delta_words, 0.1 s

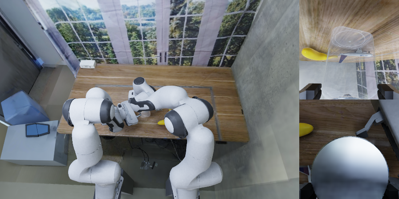R -72 1094 629, 2 100 1, -100 2 0, 77. L -111 1137 593, 88 25 41, -42 0 91, 71. Camera 1235, -1 86 52, 100 2 0

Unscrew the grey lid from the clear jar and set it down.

R left 3 up 12 away 2 tipnear 1 ccw 1 tipleft 1 close 15 L right 1 down 5 away 2 cw 1 open 2
